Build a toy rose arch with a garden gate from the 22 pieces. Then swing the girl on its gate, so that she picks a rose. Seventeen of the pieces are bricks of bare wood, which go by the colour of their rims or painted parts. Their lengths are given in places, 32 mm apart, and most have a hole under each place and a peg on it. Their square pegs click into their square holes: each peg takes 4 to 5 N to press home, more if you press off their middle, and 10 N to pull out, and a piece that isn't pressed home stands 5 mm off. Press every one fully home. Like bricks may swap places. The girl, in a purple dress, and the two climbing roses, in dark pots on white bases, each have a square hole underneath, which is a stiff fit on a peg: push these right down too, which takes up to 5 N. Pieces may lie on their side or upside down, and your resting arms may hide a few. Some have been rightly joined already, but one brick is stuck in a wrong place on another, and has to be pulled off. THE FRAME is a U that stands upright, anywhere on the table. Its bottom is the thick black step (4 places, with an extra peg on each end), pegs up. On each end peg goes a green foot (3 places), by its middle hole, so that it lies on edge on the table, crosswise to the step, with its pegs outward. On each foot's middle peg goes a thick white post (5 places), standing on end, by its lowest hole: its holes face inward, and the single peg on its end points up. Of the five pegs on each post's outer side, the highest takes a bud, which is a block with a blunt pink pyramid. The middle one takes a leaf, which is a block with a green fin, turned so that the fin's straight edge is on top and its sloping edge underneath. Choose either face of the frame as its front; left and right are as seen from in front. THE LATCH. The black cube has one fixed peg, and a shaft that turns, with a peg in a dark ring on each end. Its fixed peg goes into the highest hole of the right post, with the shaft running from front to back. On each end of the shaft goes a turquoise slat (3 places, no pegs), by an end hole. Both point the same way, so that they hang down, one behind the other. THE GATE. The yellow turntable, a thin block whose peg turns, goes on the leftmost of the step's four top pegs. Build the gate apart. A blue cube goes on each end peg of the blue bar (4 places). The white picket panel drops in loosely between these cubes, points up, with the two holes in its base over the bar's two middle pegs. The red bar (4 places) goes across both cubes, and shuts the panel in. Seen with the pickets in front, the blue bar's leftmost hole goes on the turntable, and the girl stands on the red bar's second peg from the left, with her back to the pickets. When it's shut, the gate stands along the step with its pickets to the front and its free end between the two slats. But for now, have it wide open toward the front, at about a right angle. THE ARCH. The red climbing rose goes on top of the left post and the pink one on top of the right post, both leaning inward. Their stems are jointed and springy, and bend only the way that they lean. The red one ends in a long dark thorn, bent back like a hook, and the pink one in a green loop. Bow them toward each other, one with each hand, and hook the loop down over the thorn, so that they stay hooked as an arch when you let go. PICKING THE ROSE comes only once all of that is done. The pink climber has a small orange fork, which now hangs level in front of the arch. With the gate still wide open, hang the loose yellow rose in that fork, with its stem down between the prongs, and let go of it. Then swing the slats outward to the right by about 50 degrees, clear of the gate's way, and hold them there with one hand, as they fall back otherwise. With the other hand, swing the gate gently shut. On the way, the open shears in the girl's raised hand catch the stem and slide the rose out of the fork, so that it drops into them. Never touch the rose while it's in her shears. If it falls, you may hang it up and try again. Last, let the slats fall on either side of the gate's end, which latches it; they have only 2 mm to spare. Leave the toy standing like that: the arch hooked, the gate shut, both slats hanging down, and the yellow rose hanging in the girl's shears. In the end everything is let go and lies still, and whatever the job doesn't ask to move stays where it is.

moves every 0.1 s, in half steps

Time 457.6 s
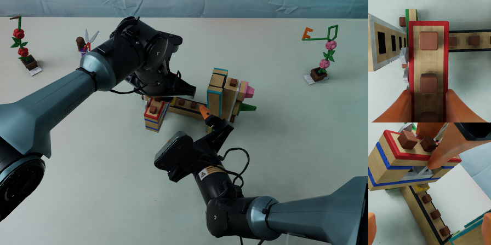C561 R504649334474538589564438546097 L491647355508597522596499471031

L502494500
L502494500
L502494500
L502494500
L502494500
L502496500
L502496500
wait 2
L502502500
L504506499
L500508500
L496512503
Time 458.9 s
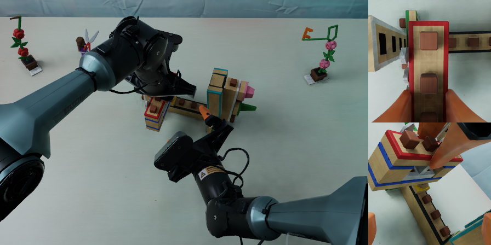C561 R504649334474538589564438546097 L491647355508597523596499471031

L498512498
L499510494
L503508493
L505506495
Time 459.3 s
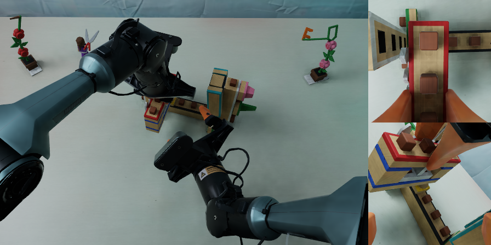C561 R504649334474538589564438546097 L491647355508597523596499471031

L506506501
L507506503
L501506506
L497508507
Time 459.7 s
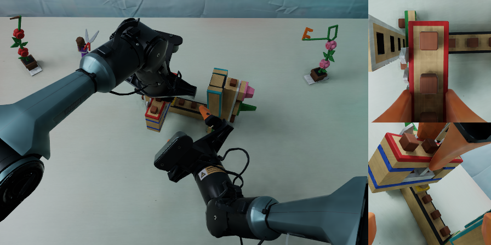C561 R504649334474538589564438546097 L491647355509597524596498471031

L498510502
L502512498
L502512498
L500512498
L500512498
L500512498
L500512498
L498512498
L498512498
L500510498
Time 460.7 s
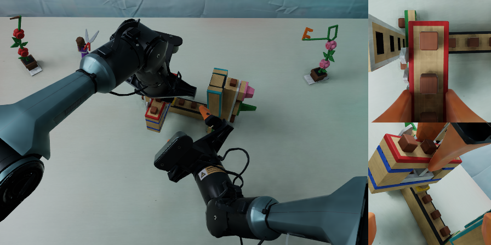C561 R504649334474538589564438546097 L491647355509597524596498471031

L500508500
L500508500
L500508500
L500508500
L500508500
L500508500
L500508500
L500508498
L500508498
L500508498
L498506498
L498506500
L498506500
L500506500
L500504500
L500504500
L500504500
L500504500
L500506500
L500508500
L500506500
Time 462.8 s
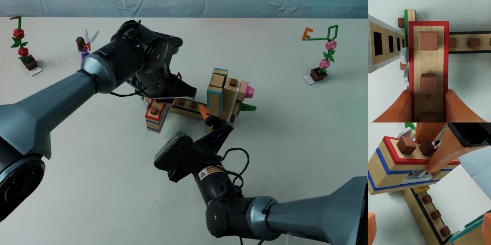C561 R504649334474538589564438546097 L491648355508597523596499471031

L500506498
L500506498
L500506498
L500506500
L498506500
L498506500
L500506500
L500506498
L500506500
L500504500
hold
